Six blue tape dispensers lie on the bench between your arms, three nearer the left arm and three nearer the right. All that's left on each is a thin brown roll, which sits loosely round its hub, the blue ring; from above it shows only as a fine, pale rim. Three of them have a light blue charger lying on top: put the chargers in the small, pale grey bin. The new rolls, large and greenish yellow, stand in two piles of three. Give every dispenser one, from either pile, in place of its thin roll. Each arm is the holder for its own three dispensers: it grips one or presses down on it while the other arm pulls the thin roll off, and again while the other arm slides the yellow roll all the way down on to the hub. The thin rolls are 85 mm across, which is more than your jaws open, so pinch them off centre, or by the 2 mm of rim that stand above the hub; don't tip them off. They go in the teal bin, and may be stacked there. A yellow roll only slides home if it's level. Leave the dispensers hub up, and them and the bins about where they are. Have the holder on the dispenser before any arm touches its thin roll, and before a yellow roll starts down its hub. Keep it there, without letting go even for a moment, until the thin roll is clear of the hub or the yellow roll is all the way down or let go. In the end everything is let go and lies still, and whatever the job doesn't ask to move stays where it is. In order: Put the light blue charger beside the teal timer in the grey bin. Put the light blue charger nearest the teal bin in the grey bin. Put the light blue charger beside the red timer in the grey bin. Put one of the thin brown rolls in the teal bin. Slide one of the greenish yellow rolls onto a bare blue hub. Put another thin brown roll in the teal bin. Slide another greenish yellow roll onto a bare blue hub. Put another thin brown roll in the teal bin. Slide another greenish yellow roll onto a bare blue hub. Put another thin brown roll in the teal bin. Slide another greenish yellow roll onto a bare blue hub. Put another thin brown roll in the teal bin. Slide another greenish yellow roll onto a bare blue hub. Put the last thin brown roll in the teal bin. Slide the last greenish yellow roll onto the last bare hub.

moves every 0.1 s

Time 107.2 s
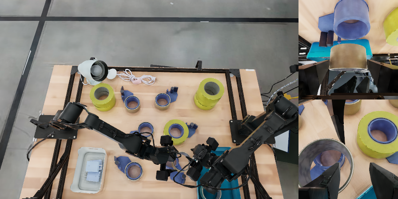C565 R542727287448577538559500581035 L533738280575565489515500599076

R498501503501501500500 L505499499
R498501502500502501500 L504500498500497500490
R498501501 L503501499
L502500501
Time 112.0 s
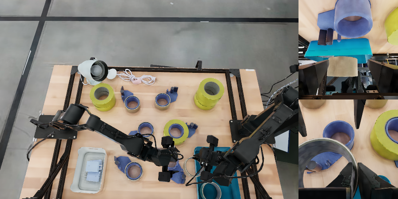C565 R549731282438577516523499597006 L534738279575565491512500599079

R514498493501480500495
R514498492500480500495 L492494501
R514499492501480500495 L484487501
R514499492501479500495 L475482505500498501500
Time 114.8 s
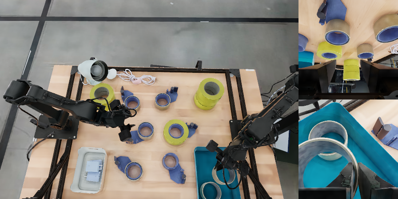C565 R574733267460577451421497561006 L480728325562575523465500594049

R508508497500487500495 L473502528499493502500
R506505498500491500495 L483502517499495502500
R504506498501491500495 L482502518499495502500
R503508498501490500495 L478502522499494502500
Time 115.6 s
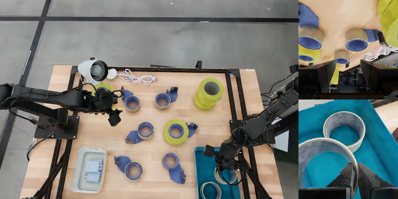C565 R577739266473577442408498540006 L464729342554579530449501586049

R500516499500496500495 L473505527499492502500
R500509499 L482503517499496502500
R500511499 L484505515499496502500
R499512499 L484506516499496501500
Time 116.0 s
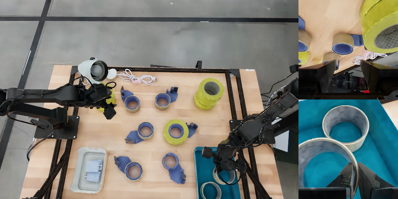C565 R577744265475577441407497536006 L456731350550580533443501582049

R499513499 L483507517500495501500
R499510499 L487506512499496501500
R500508500 L490504509499497501500
R500505500 L494502506
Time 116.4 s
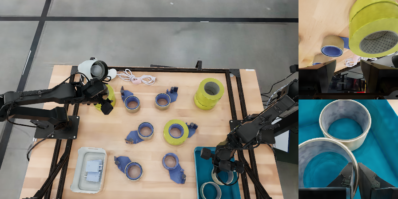C565 R577747265475577441407497536006 L451733355547581535439501579049

R501506500 L495505503
R500508500 L496507503500499500500
R500508500 L496507503500498501500
R499506500 L497506503
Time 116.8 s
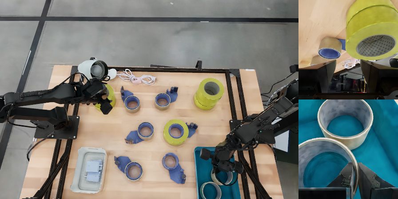C565 R577750265475577441407497536006 L450735356546581536438501578049

R500506500 L498505502499499500500
R500506500 L497505502
R500505499 L497505502500499500500
R500505500 L498505502
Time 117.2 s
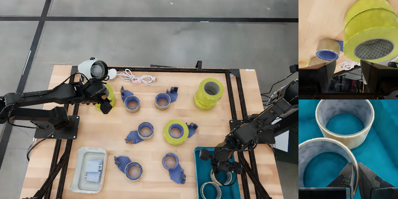C565 R577752264475577441407497536006 L449736357546581536437501577049

R500503500 L499503501
hold
hold
hold
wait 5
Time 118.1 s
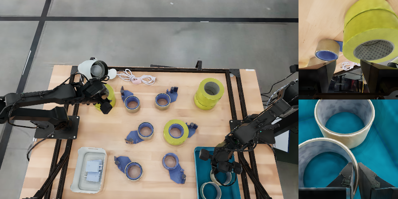C565 R576752264475577441407497537006 L449737357546581536436501577049

R500500500500500500517 L500508500500499501500
R500500500500500500517 L500515500
R501500500500500500514 L499518500
L500517500
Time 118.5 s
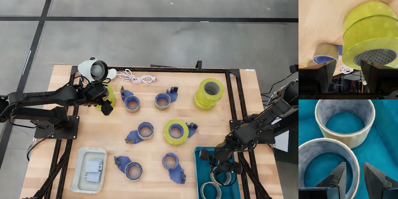C565 R577752264475577441407497536021 L449742357545582537436501577049

R501491501 L500510500
R500480500 L499504500
R500471500 L500501500500499500460
R500468500 L500501500500500500460
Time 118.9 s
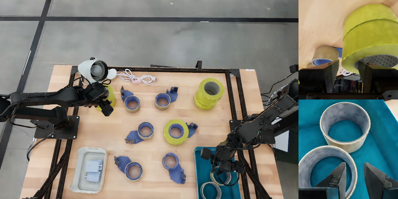C565 R577744264475577441407497536021 L449744357544582537436501576031

R495472499500508500479 L500500500500500500464
R490480499501517499479 L499501500499500500475
R483487498500521499489 L500500500500500500475
R479492498500521499500 L500500500500500500475
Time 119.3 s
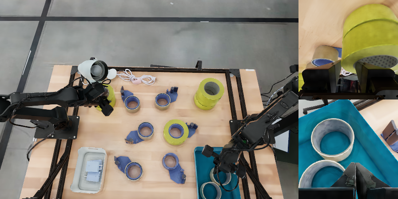C565 R571737264464578449417498555000 L448744357544582537436501577026

R477497499500520499500
R477498498500520499500
R477500498500521499500 L500494500
R477501498500521499500 L500487500
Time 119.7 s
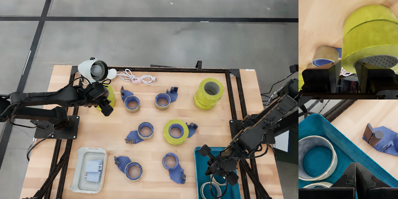C565 R562737263452579461435498576000 L448743356544582536436501577026

R477501499500521499500 L501482501
R477501498500520498500 L501483501
R478503498500520498500 L501489500
R478503498499520499500 L501495501
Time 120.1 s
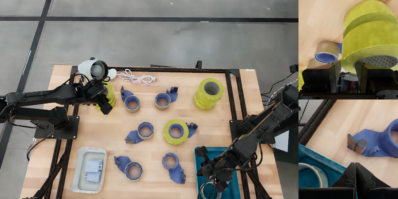C565 R552738263445580476459499591000 L448738356544582536436501577026

R478504499499521499500
R479504498500520498500 L501498501
R487502499500512499500 L500498501
R489502499499511500500 L500498501
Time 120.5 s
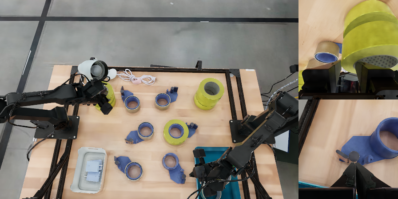C565 R544740263442581489481499598000 L448738357544582536436501576026

R488504500500512499500
R487503499500512499500
R492503500500507500500
R495504500500506500500
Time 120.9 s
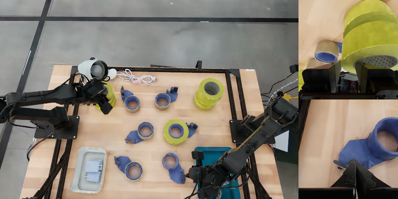C565 R540742263442582497493499600000 L448738357544582536436501576026

R496505500499507500500
R496504500499507500500
R497504499500505500500
R497503499500505500500
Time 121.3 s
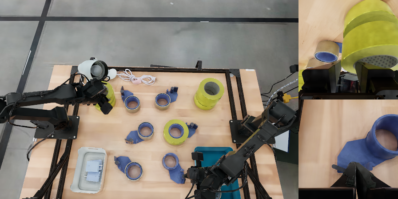C565 R539744263442582501502499600000 L448738357544582536436501576026

R497503499500505499500
R497504501500505499500
R498502500500503500500
hold
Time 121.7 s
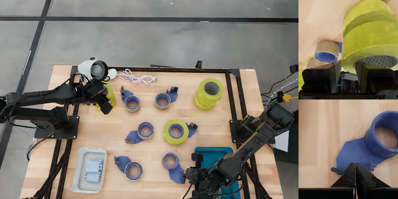C565 R538745263443582505507499600000 L448738357544582536436501576026

hold
R499498500
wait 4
R500507499499501500500 L508501491500503500490
R499513499 L516500482500506500490
R500513500 L522500474500508500490
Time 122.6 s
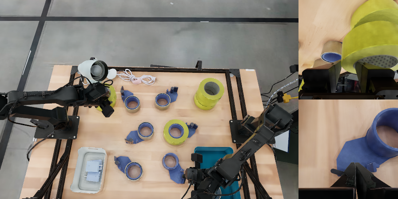C565 R538748263443582505508500600000 L452738352546582534440501580026

R501508501 L524500472500508500490
R501505501 L524500473500509500490
R501505501 L524499474500509500490
R501506501 L524499473500509500490
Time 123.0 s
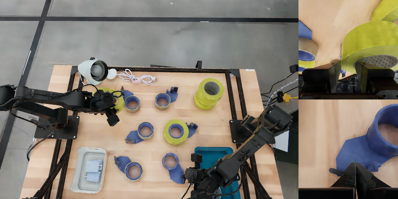C565 R538749263442582504508500600000 L462738341550582528451500587026

R502507502 L523499473500508500490
R502506501 L524499473500508500490
R502505502 L525499472500509500490
R502504502 L524499473500509500490
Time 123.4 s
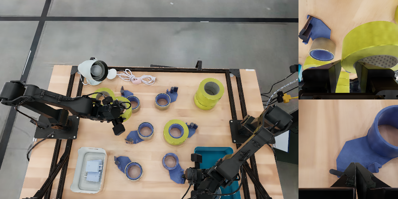C565 R538749263441581504508501600000 L471738331553582522461500592026

R502505502 L523498473500509499490
R502504502 L524498473500509499490
R502504502 L524498473500509500490
R502504501 L524497473500509500490
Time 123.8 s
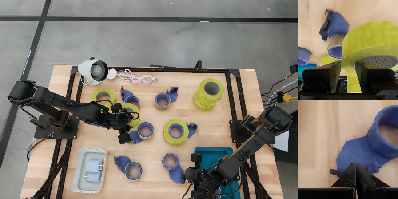C565 R538749263441581504508501600000 L481737320555582515473501596026

R502505502 L525497472500509500490
R502504502 L524497473500509499490
R502505502 L524497472500509499490
R502505501 L524498472500509500490
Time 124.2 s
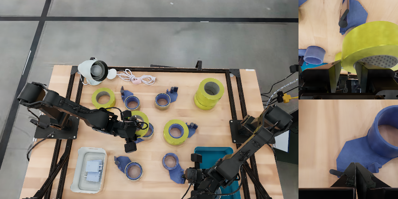C565 R538749263441581504508501600000 L491736310557582508485500599026

R502504502 L524497473500509500490
R502504502 L523498473500509500490
R502504502 L524497472500509499490
R502505502 L524497473500509499490
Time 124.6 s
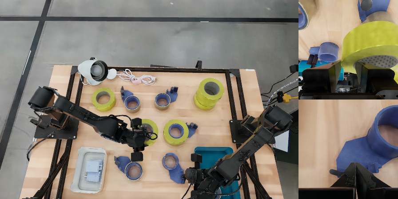C565 R538749263441581504508501600000 L500736299558582501497500600026

R502505502 L523498473500509500490
R502505502 L524498472500509500490
R502505502 L523498473500509500490
R502505501 L524498472500509499490
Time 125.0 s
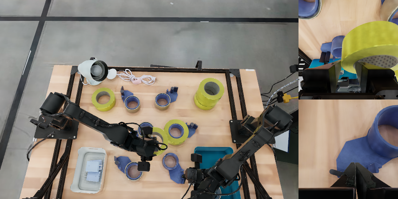C565 R538749263441581504508501600000 L510736288557582494510500600026

R502505502 L524499472500509499490
R502504502 L523499472500509500490
R502505502 L521500475500509500490
R502504502 L518501479500507500490
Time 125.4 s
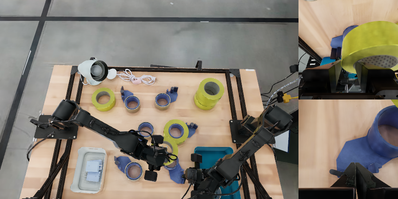C565 R538749263441581504508501600000 L519736278556582487522500598026

R502505502 L515501483500506499490
R502504501 L511501487500505500490
R502504502 L509501489500504500490
R502505502 L505501493
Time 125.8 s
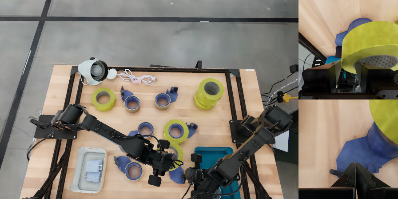C565 R538749263441581504508501600000 L523737274555582484527500596026

R502504502 L504502495500501499490
R502505502 L503504495500502500490
R502505502 L504505496
R502504501 L503503496499502499490
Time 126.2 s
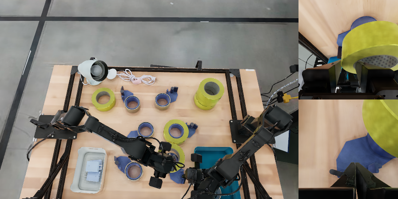C565 R538749263441581504508501600000 L524739272555582483529500596026

R502505502 L502503497
R502504502 L502504497500502500490
R502504502 L502502496
R502504501 L502502497
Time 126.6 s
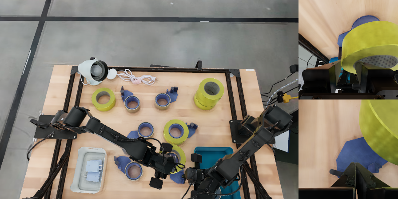C565 R538749263441581504508501600000 L525741271555582482531500595026

R502504501 L501501498
R502505502
R502504502 L500498499
R502504501
R502504501
R502505502
R502505502
R502504501
R502505502
R502504501
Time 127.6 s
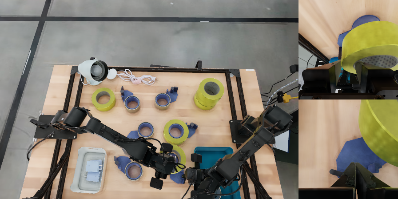C565 R538749263441581504508501600000 L525741271555582482531500595026

R503505502
R502504502
R502504501
R502505502
R502504502
R502504502
R502505502
R502504501
R502505502
R502504501
R503505502
R502504501
R502504501
R502504502 L500502499500501500490
R502504502 L499505499500502502490
R503505502 L499510500
R502504502 L501513500
R502505501 L500515500
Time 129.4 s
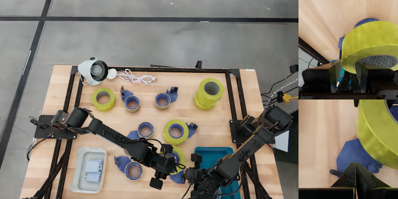C565 R538749263441581504508501600000 L525744270553582480533501594026

R502504501 L500513501
R502504502 L500510500
R502504501 L500506500
R502504502 L500505500
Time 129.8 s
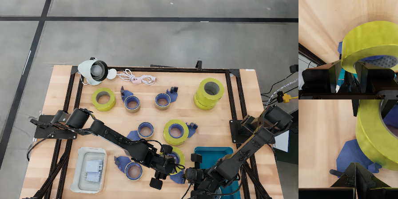C565 R538749263441581504508501600000 L525748270553582480533501594026

R502504502 L500505501
R502505502 L500506500
R502504501 L499506501
R502504502 L499506500
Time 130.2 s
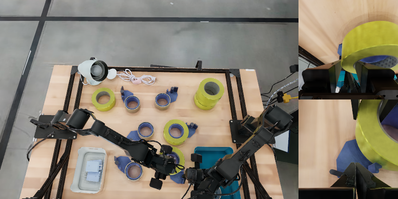C565 R538749263441581504508501600000 L525750271553582480533501594026

R502504501 L500505500
R502505503 L500503500
R502505502
R502504502
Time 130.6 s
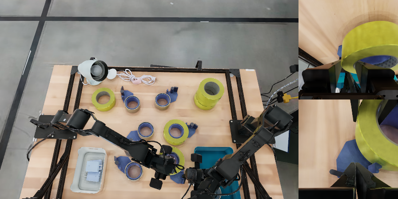C565 R538749263441581504508501600000 L525751271553582480533501594026

R502504502
R502504501
R502504501
R502504501
R502505502
R502504501
R503504502
R502505502
R502505501
R502504502
R502504501
R502505501 L500500500501500499514
R502504501 L500500500501500500511
R502504502 L500499500500500500509
R502504502
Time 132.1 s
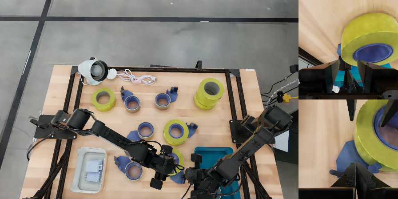C565 R537749263441581504508501600000 L525750271554582481533500594036

R502504502 L498503500
R502504501
R502504501
R502504502
R502504502
R502504501
R503493501 L500491501
R502483502 L500483501
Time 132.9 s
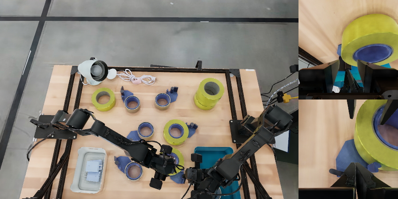C565 R538749263443582505508500600000 L525748271554582481533500594036

R497477507501500501540 L494479505500498500500
R491475512500500504540 L489480509500496500500
R487484522500499503540 L481488515500495500500
R483491530500498503540 L476495519500495500500
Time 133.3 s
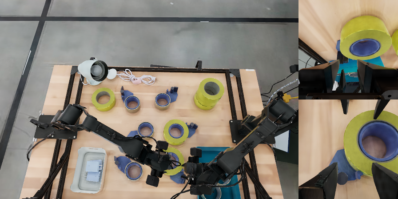C565 R535741270441580504508500600048 L520742275555582484528500596036

R481494532501498503539 L474498521500495500500
R481496531501498504526 L474498521500494500500
R481497531501498504510 L474499521500494500500
R481499532501498503500 L475501521500495500500
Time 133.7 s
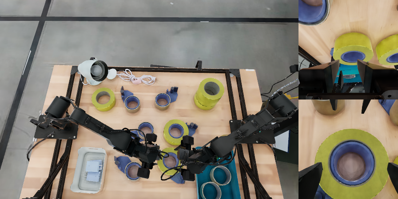C565 R527740282437578503505500600079 L509741283556582488521500598036

R487499522 L483502514500497500500
R487499522500498502500 L483501515500496500500
R484499526500498503500 L478501518500495500500
R481500534501498504500 L474503522500494500500
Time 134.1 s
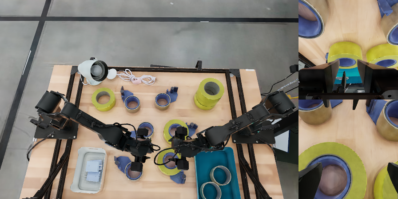C565 R521740292435576502503500600079 L501741290557582491515500599036

R487500522 L482502514500497500500
R487500522500499502500 L482502514500497500500
R484501526500498502500 L478502518500496500500
R481501533501498503500 L473504522500495500500
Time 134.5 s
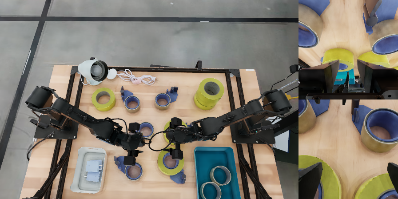C565 R516741303433574501501500600079 L492742297557582494510500600036

R487500521501498503500 L482503514500496500500
R487501520 L485505513500496500500
R487503520500499502500 L485505513500496500500
R487503522 L484505513500497500500
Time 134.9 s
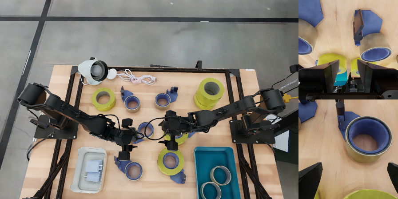C565 R511742312431573500500500600079 L486743302557582497504500600036

R490503516501499502500 L487504510500498500500
R491501513 L490504509500498500500
R495501508 L494502505
R496502505 L496504504500498500500
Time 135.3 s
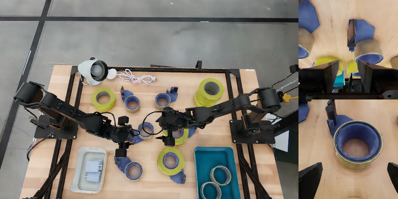C565 R508743316430572500499500600079 L482744305558582499502500600036

R497505504 L497505503
R496504505 L497506503
R497503504 L497505502
R498504503 L498504502500499500500
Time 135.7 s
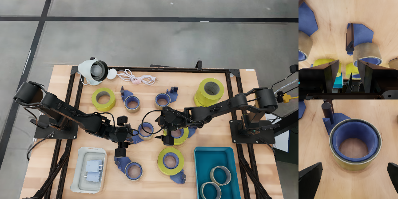C565 R507746317431572500499500600079 L481746306558582499501500600036

R498503502 L498504502
R498503502 L498503502
R498502502 L497504502500499500500
R498501502 L498503501
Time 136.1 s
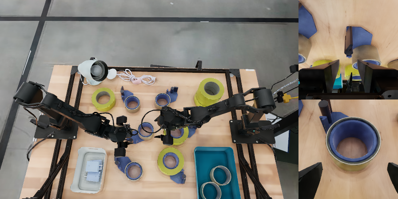C565 R507747318431572500499500600079 L480748307558582500500500600036

R498500502
hold
hold
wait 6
L500506500
